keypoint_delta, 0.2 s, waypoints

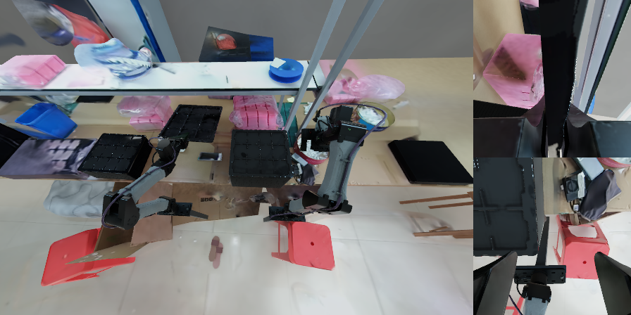R 343 571 339, 4 89 46, 100 -1 -6, 86. L -327 641 501, 4 18 98, 3 -98 18, 9. Camera 1740, -3 88 46, 100 4 0

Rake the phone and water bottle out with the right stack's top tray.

R499501499497500501505499498 L499522503500473499501455509
